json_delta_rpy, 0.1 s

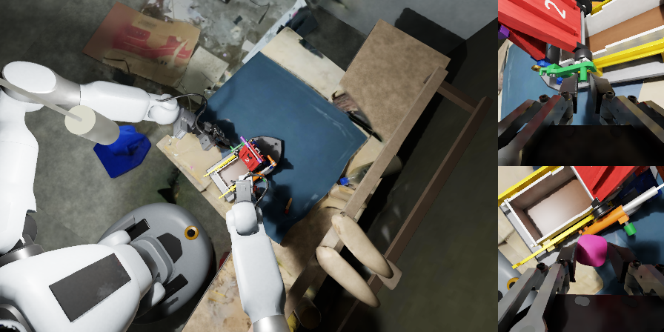R 495 -1 101, 24 25 -94, 84 -54 7, 39. L 531 176 72, 39 -70 -60, -83 1 -56, 17. Camera 463 -40 1087, 8 11 -99, 81 -59 0

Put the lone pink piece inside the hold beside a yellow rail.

{"right": {"position": {"x": -4.2, "y": 13.9, "z": 0.8}, "rotation": {"roll": -0.7, "pitch": 0.5, "yaw": 4.0}, "grip": 0.00}, "left": {"grip": 0.17}}
